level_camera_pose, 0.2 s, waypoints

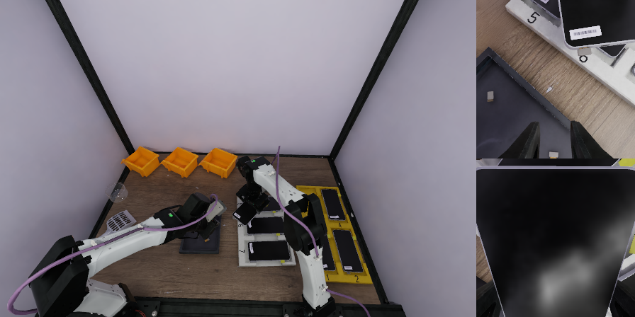R 69 762 445, 0 100 -3, 74 -2 -67, 76. L -80 744 364, 46 79 40, 66 0 -75, 22. Camera 859, 1 73 69, 100 -1 0
R517691361500600497574498433076 L480686341546579540566500425022

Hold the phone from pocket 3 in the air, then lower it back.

R526691363501600499582499442035 L478689339538586534565501424022
